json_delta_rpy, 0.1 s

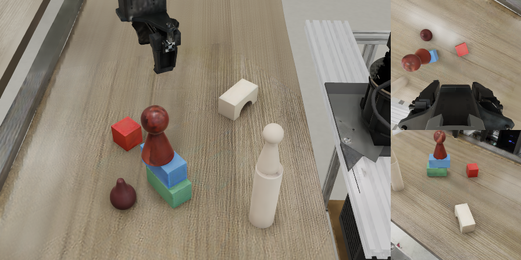R 324 32 153, 1 1 -100, 43 -90 0, 50. Camera 266 493 460, 2 -72 -69, -100 -2 0

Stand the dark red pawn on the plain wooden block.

{"arm": {"position": {"x": -0.9, "y": 13.7, "z": 4.1}}}
